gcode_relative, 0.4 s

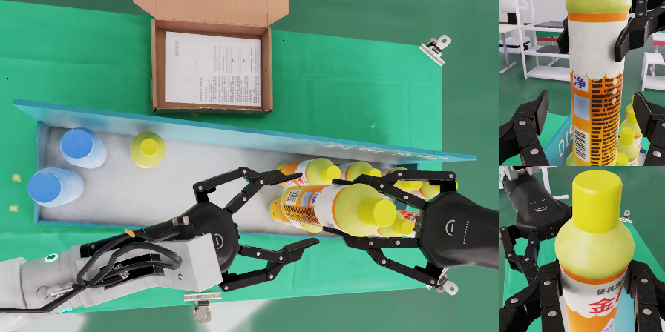R 428 -35 462, 23 91 -34, 97 -25 0, 47. L 424 -15 417, 23 -97 0, -97 -23 -1, 75. Camera 464 180 889, 2 -26 -96, -3 -96 26

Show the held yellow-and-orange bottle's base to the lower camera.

T1 G91 G1 X0.0 Y0.0 Z0.0 A0.0 B0.0 C0.0 S32.1
T2 G91 G1 X5.1 Y-27.1 Z-2.5 A0.0 B0.0 C-0.2 S75.9
